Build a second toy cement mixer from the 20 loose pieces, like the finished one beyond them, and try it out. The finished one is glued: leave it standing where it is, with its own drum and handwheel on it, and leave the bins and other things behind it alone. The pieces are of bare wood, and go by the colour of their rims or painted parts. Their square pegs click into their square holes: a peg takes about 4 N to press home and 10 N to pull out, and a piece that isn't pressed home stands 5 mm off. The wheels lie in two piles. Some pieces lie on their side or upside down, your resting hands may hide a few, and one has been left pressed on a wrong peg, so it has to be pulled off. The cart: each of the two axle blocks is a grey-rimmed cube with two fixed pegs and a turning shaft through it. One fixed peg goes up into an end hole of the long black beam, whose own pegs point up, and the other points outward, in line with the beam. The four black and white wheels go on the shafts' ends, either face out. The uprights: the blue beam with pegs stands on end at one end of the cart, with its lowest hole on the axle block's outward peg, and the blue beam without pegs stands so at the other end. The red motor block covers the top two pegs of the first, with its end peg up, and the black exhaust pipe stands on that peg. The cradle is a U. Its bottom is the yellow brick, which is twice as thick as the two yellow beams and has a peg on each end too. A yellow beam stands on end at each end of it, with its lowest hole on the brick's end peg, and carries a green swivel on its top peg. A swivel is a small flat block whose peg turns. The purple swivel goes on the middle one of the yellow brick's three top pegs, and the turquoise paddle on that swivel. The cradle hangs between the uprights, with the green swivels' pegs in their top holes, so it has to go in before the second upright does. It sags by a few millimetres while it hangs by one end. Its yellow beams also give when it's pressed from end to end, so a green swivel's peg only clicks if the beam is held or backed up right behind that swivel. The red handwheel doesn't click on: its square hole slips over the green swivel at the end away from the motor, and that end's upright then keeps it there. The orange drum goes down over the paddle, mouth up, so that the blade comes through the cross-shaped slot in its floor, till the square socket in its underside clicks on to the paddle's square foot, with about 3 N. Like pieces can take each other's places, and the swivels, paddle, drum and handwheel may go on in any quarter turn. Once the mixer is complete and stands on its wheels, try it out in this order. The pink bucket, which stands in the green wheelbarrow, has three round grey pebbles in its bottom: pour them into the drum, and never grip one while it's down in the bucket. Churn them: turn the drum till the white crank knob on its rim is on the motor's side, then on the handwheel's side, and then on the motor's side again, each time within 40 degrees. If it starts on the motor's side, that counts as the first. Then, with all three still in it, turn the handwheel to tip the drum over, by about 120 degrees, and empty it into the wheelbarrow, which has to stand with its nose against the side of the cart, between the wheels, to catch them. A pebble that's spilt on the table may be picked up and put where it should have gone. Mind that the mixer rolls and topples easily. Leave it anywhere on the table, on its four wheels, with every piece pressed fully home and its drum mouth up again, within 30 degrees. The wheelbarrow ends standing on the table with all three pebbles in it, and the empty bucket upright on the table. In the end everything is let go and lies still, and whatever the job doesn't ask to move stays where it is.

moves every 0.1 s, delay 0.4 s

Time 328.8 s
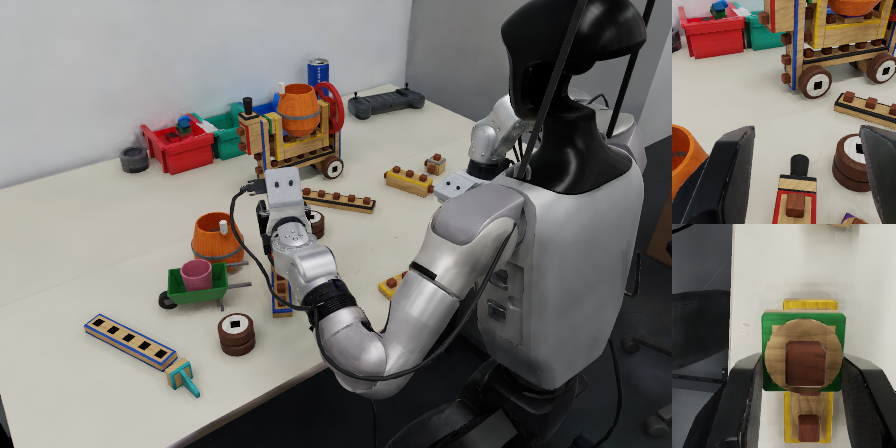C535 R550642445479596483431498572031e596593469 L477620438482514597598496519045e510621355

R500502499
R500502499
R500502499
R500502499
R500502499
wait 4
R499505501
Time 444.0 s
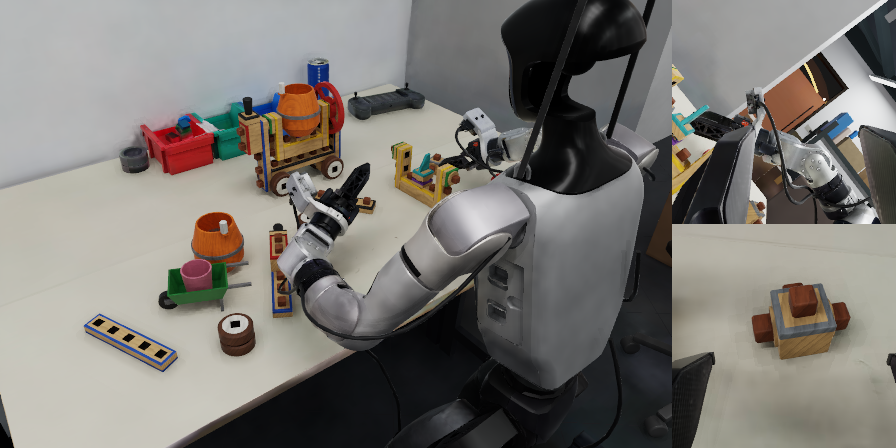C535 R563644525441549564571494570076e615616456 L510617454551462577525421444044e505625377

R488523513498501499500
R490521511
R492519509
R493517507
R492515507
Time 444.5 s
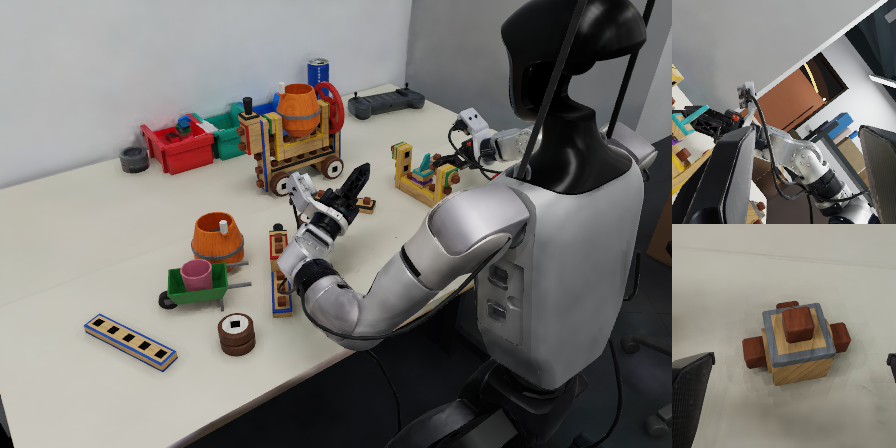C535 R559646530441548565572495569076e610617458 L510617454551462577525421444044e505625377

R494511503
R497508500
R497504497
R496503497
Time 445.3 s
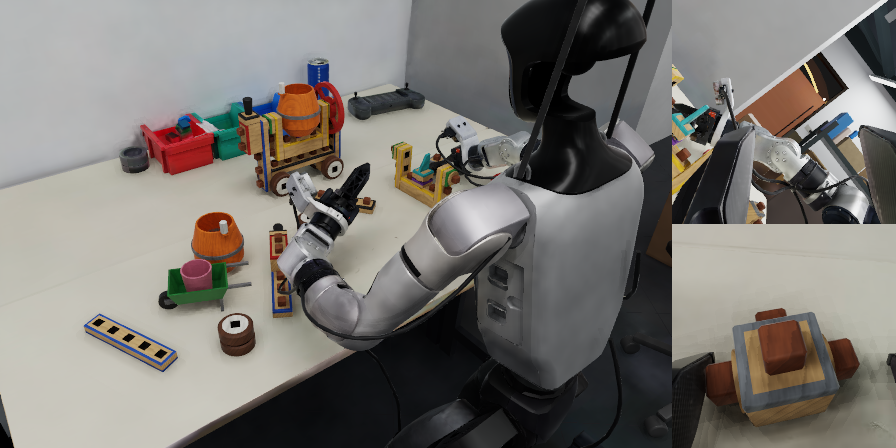C535 R557652535443549566573494568076e602616461 L510617454551462577525421444044e505625377

R496503497
R497504497
R495502497
R495502497
R495502497
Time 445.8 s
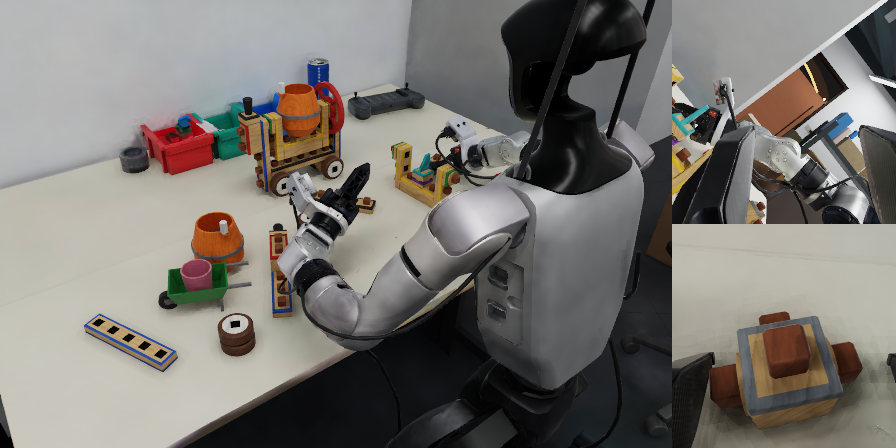C535 R557652535443549566573494568076e602616461 L510617454551462577525421444044e505625377

R495502496
R496503496
R497502497
R498502498
R498502498
R498502498
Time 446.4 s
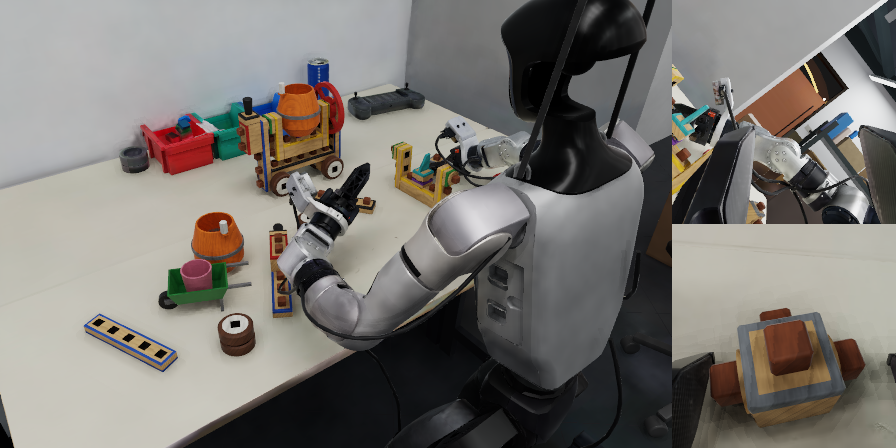C535 R556652534442549566573494568076e602616461 L510617454551462577525421444044e505625377

R498502498
R498502498
R498502499
R499501499
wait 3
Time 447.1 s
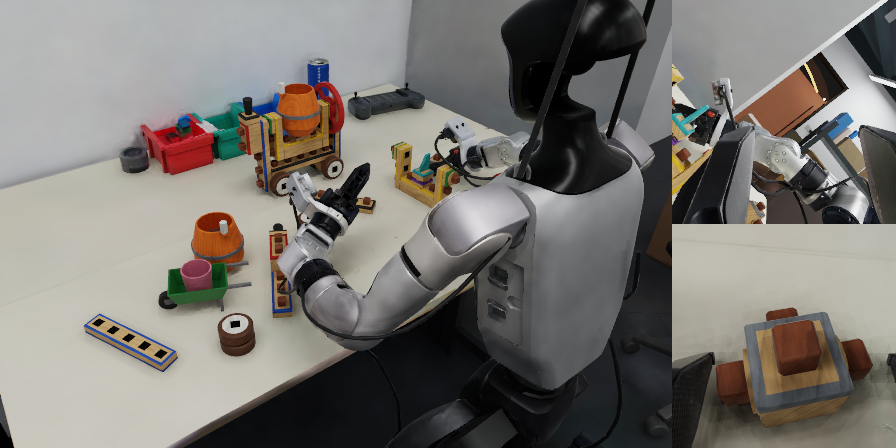C535 R556652534442549565572494569076e601616461 L510617454551462577525421444044e505625377

R500499500501500500460
R500500500500501500460
R500500500500501500460
R501500500500501500460
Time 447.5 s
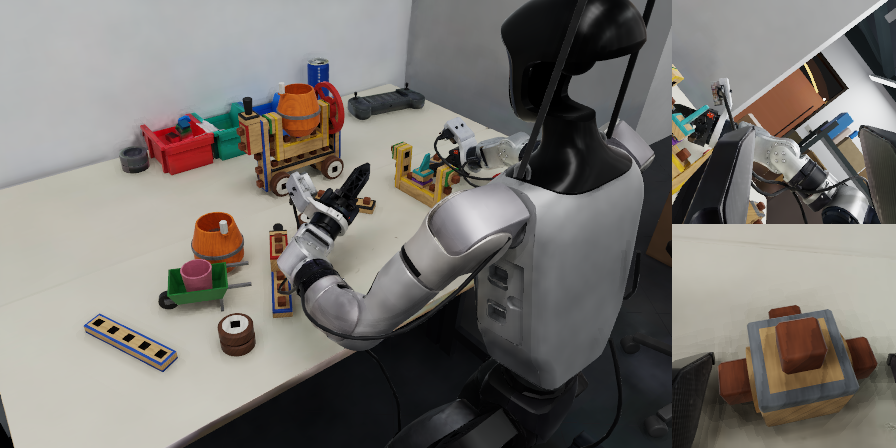C535 R556653534442549565572494569076e601616461 L510617454551462577525421444044e505625377

R500500500500500500460
R500500500500500500460
hold
hold
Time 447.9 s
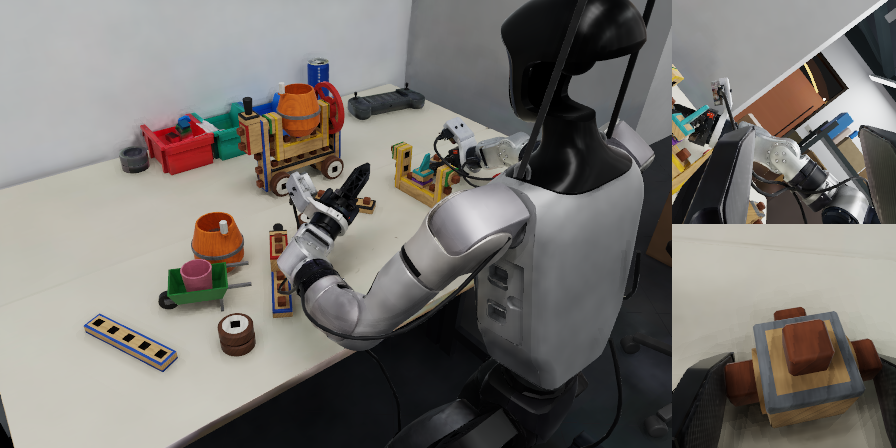C535 R555652534442549565572494569058e601617461 L510617454551462577525421444044e505625377

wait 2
R501487500
R500474499
R496460491500497501490
R494455483500495501490
R491448472499491501490
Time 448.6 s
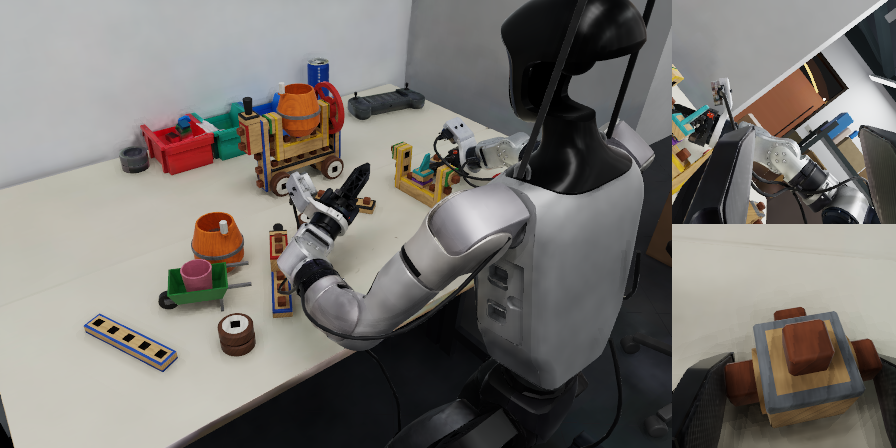C535 R555652533442549565572494569058e602616461 L510617454551462577525421444044e505625377

R488442465499489502490
R485444456499486502490
R484449450499485501490
R483463441499482501490
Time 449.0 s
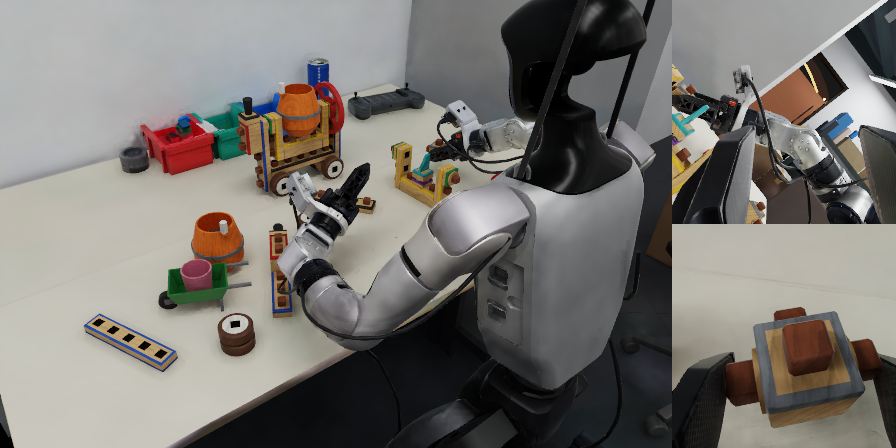C535 R555640530440550562569493572058e607613461 L510617454551462577525421444044e505625377

R483473436499480501490
R481484433500479502490
R482490432500479501490
R481496431500478501490
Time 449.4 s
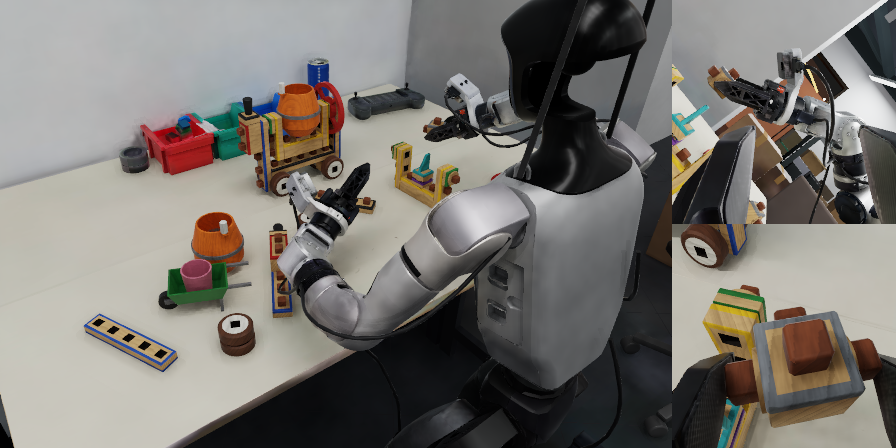C535 R548621513429550549554494584058e613609462 L510617454551462577525421444044e505625377

R481498431500478501490
R482509433499479501490
R483519434499480500490
R485534441499482499490
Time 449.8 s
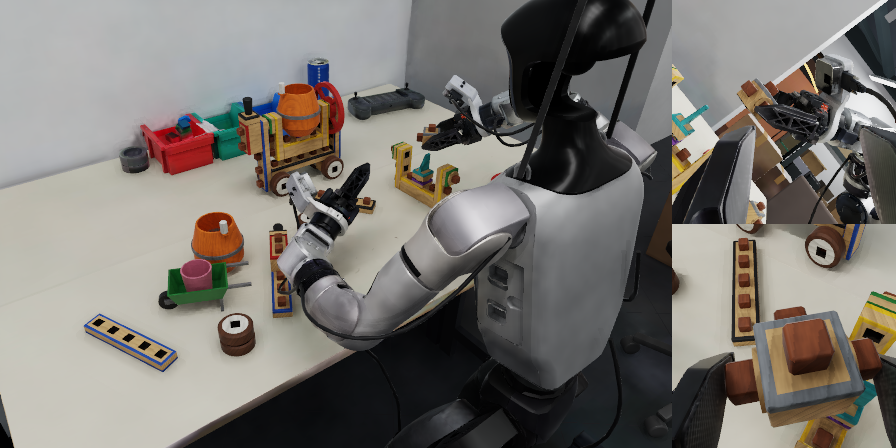C535 R540617489418550528529494595058e614610460 L510617454551462577525421444044e505625377

R486543448500484500490e504520483
R488551459500487500490
R488552463501488501490
R490545470501490502490
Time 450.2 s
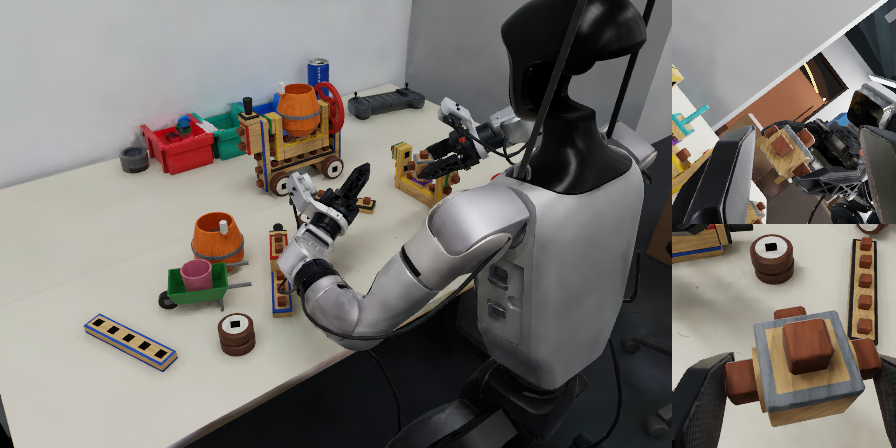C535 R534621468413549509507495600058e613614458 L510617454551462577525421444044e505625377

R493540476501492501490
R496523486500495501490
R498511492
R499503497
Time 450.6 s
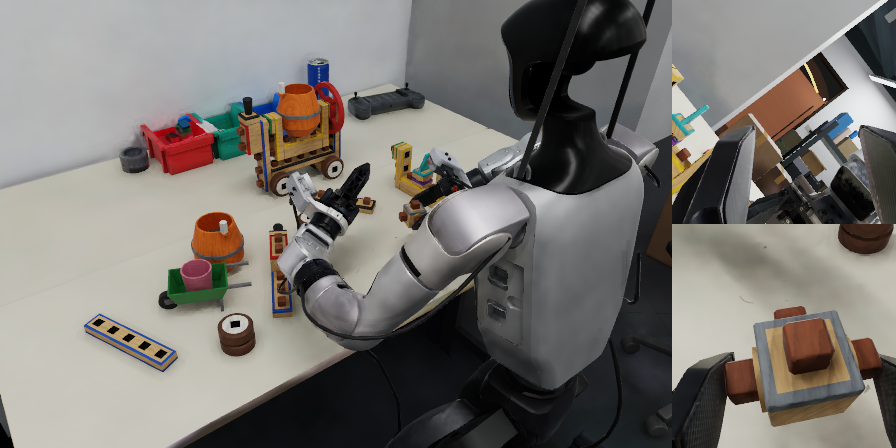C535 R529640453413550494491496599058e615621452 L510617454551462577525421444044e505625377

R500502498
R500501498
hold
R500501498
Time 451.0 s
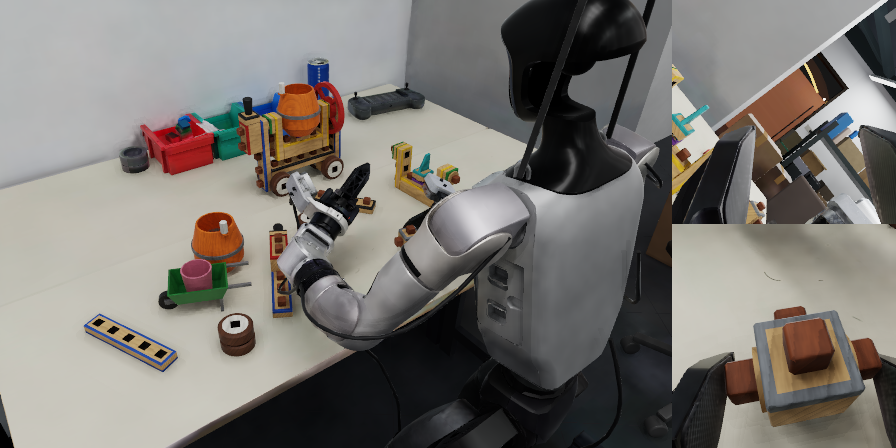C535 R528645450413549491487495599058e615623450 L510617454551462577525421444044e505625377

R500501498
R500501498
hold
hold
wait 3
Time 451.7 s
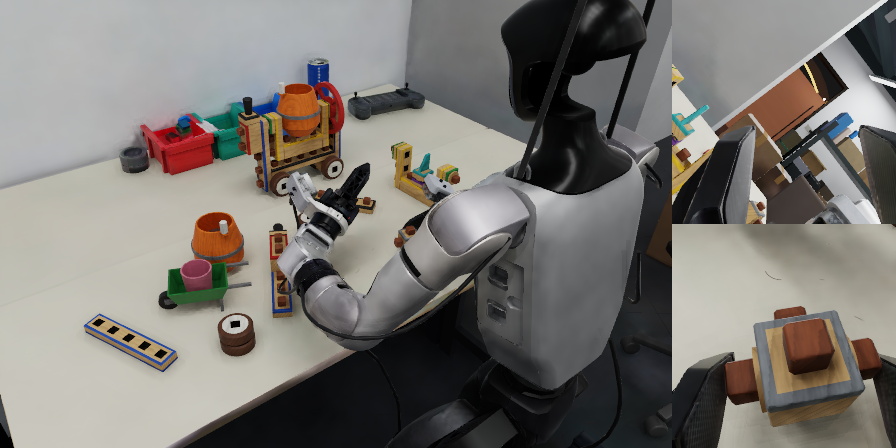C535 R528645449413549491486495599058e615623450 L510617454551462577525421444044e505625377

hold
R500507500500501500490
R500514500501502500490
R500517500501502500490
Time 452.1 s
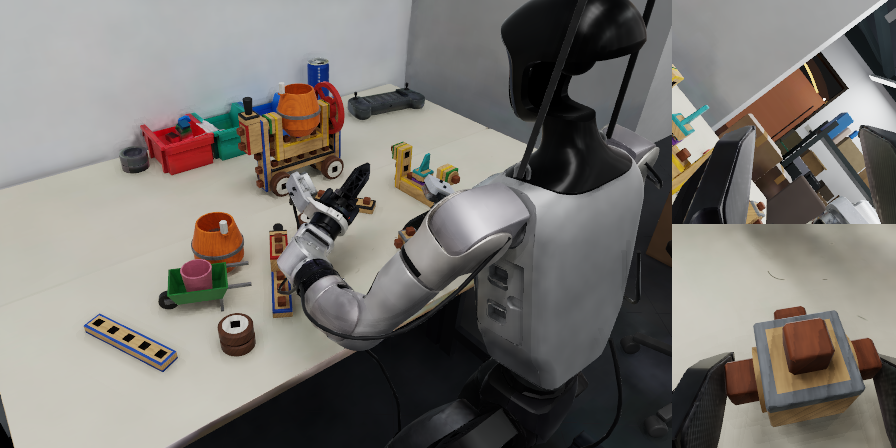C535 R528646449413549490486495599058e615623450 L510617454551462577525421444044e505625377

R500516500501502500490
R500512500
R500510500
R500506500
R500503499
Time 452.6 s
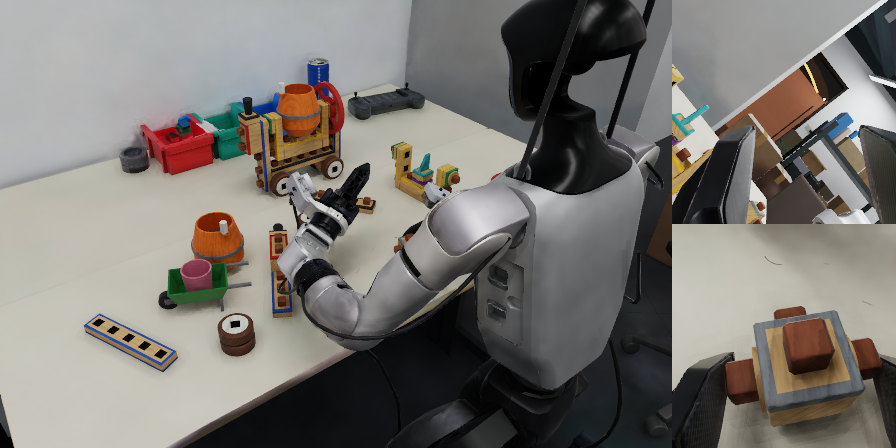C535 R528650449413549493489495599058e615625448 L510617454551462577525421444044e505625377

hold
hold
hold
hold
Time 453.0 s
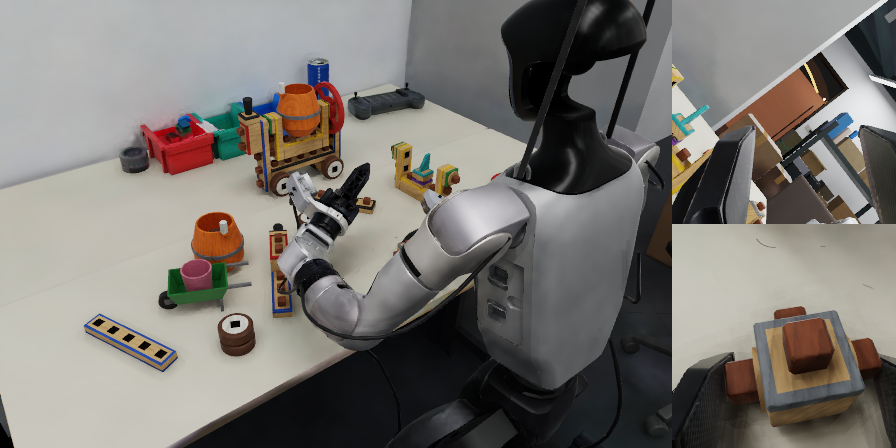C535 R528653450413549494490494599058e616625447 L510617454551462577525421444044e505625377

hold
R500501499500500499514
R500501499500500499514
R501501499500500499513
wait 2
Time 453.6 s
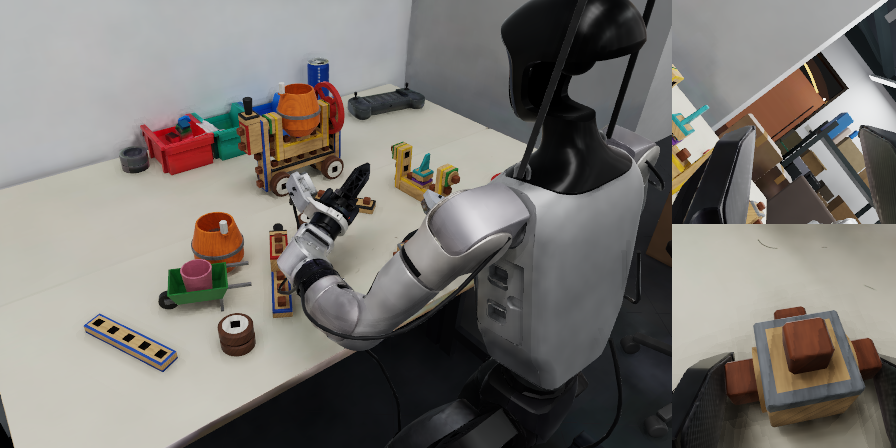C535 R528653449413549494490494599058e616625447 L510617454551462577525421444044e505625377

hold
hold
hold
hold
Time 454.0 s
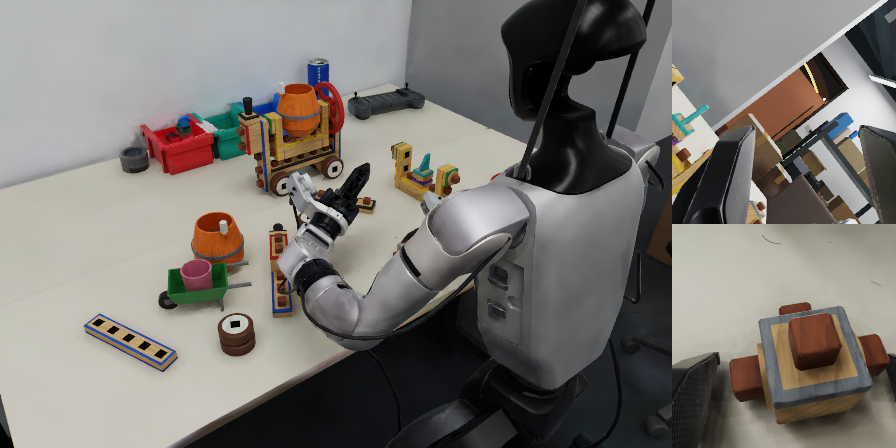C535 R528653449413549493489495599071e616625447 L510617454551462577525421444044e505624377

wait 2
R506495502 L502500498501503506500
R513490502 L505500497502506511500
R517480505 L509504495504510520500
R515472507499501501500 L511507494505512525500
R503465517499504499500 L512514493506514529500
R493462525498507497500 L512521492506515531500
R484469537498510494500 L512531491506515532510
R483480543498512492500 L512536491506515532510
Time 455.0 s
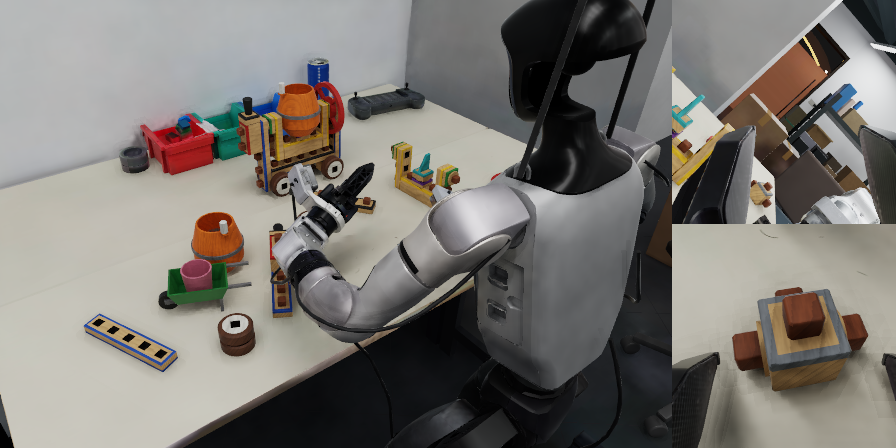C535 R534648451414550494490494599071e618622449 L512616453566469569533430437044e502621379

R482494549497514490500 L512539491507516532511
R482502552497514489500 L512539492507516533506
R481506554497515489500 L512539491507516533509
R480507554498515489500 L512539491507517533506
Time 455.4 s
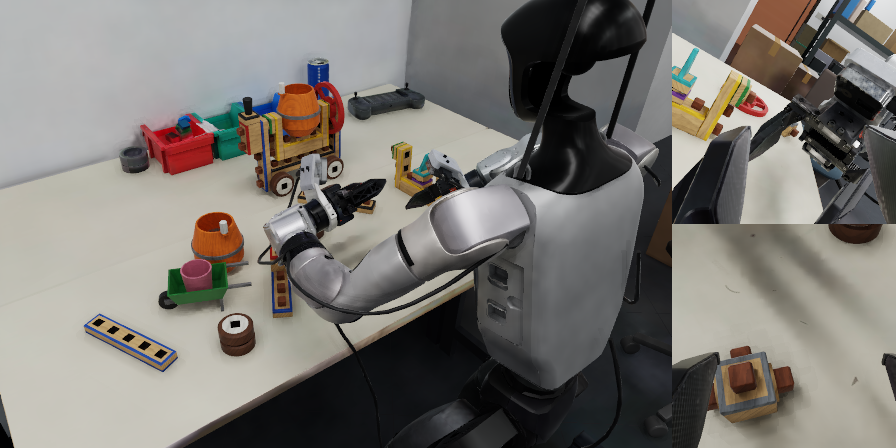C535 R529637459415552499495494600071e613619455 L515621451583488555542447426051e500618383

R482513550498514490493 L512537492508517532508
R484517548499513491493 L511536493507516531506
R487518539499510494476 L509530494506513526507e496492502
R489515532500508495480 L508524495506512522500e495491502
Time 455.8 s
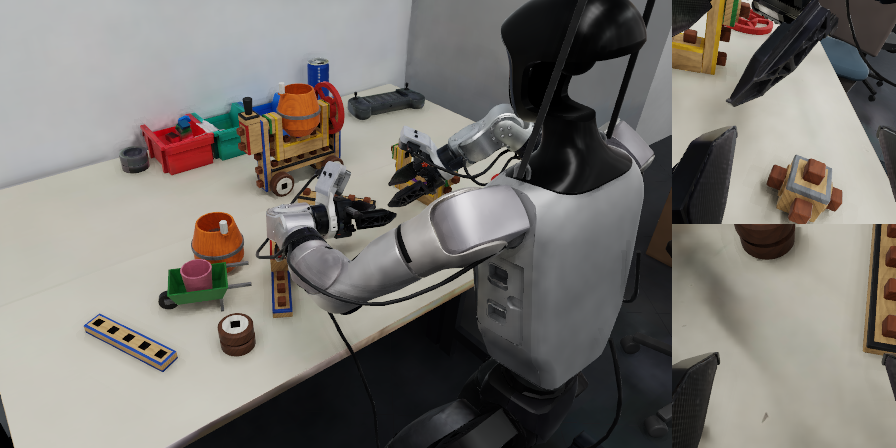C535 R522635476422561510509495599071e600615462 L519633448590518539543470415062e499616386

R494508520500505497488 L505515496503507513500
R496502511501503499500 L504508498502503506500
R498498505 L500502500
R497495503
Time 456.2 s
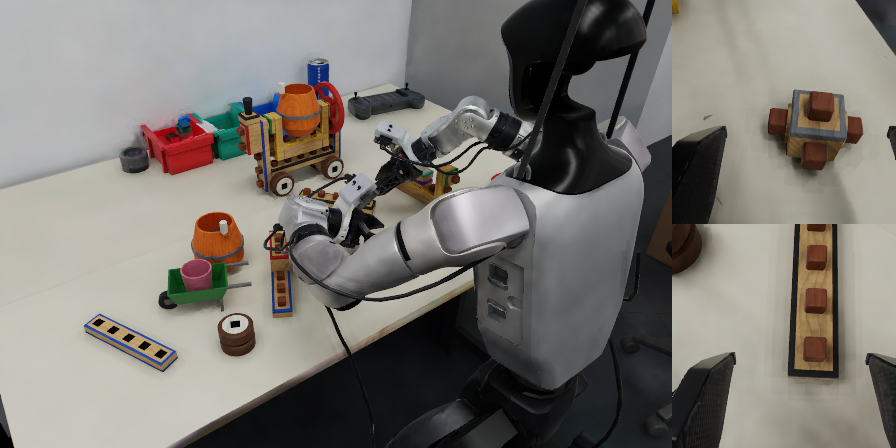C535 R516641490430569519522495597052e590611464 L522643446585546525533490406071e499615388

R498496503
R497495502
R497495503
R497495503
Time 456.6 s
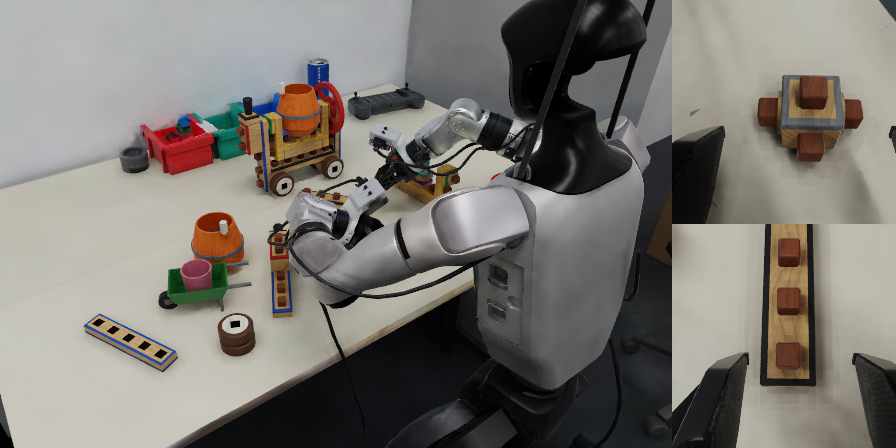C535 R516643493433571521525495597046e587610464 L524645446583552523529495405071e498614388

R497495502
R498495503
R498495503
R497495502
R497495503
R498495503
R498495503
R498495503
R498495503
R497495503
R497495503
R498495503
R498495503
R498495503
R498495503
R498495503
R498496503
R498496502
R498497502
R499498501
R499498501
R499498501
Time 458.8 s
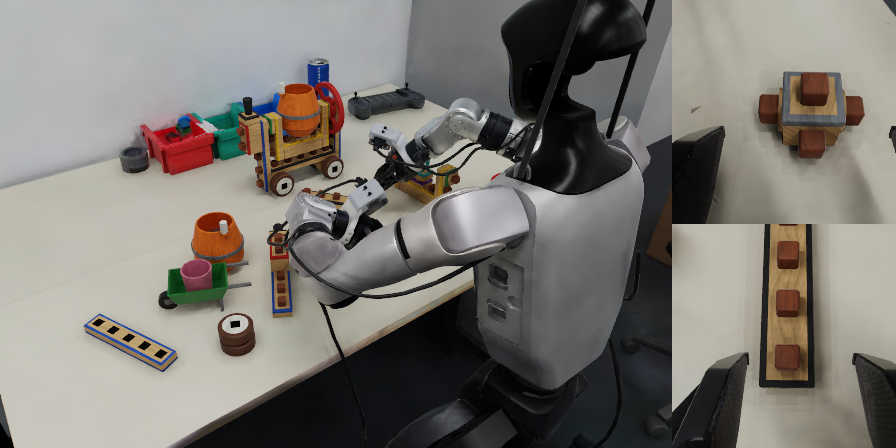C535 R516643493432570522525494597046e586610464 L523645446582552523530495405071e498614387

R499498501
R490505502 L505506500
R482511503500501501500 L510512501
R478518504 L515516501
R478521505500502500500 L518517501500502500500
R481521506 L515514502
R484520506 L514512502
R489518506 L512510502
